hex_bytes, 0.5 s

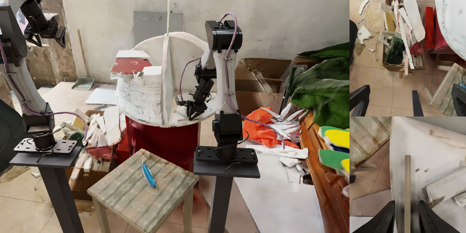R 70 588 969, -37 93 0, -21 -8 98, 25. L -481 258 966, 1 87 48, 100 2 -5, 90. Camera 1158, 0 52 85, 100 0 0

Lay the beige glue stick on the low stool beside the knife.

8018027F8800800800B84800800800800800800000
